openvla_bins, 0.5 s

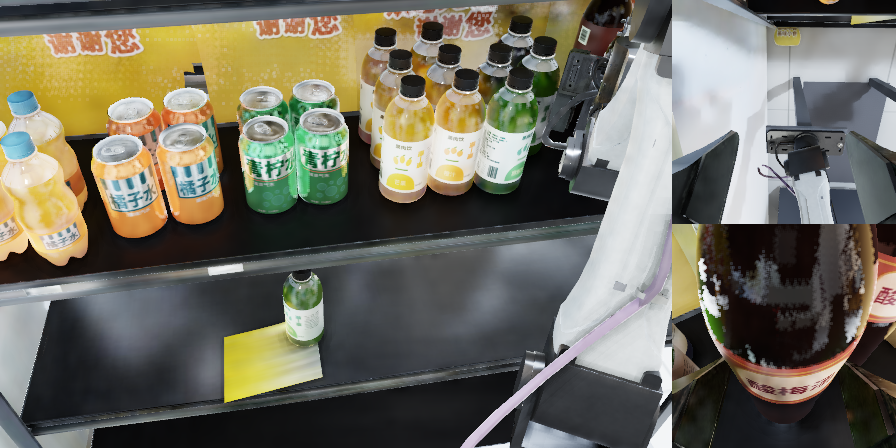R 358 -147 745, 42 -51 75, 90 30 -31, 87. L -359 -79 338, -9 34 94, 98 -12 13, 87. Camera 486, 0 -73 -69

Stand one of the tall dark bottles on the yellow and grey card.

128 128 128 128 126 128 85 128 128 128 128 128 128 255
